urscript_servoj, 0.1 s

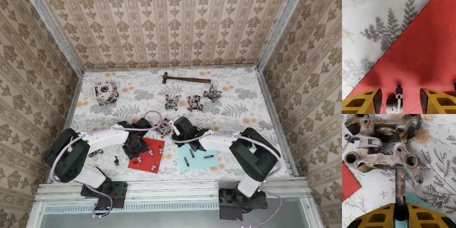R joints 49 98 47 -2 3 5, 272 -7 46, 44 41 -80, 68 -73 -1, 9. L joints -35 85 41 -45 0 -70, 174 178 25, 0 0 -100, 57 -82 0, 38. Camera -152 -30 946, 52 6 -85, 7 -100 -3
servoj([0.8622, 1.7114, 0.8212, -0.0283, 0.0567, 0.0816]) # right
rq_move(230) # right
servoj([-0.6189, 1.4817, 0.7121, -0.7922, -0.0039, -1.2261]) # left
rq_move(150) # left

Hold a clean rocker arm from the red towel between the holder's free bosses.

servoj([0.8626, 1.7103, 0.8208, -0.0496, 0.0583, 0.0807]) # right
rq_move(255) # right
servoj([-0.6085, 1.4933, 0.7129, -0.7931, 0.0005, -1.2027]) # left
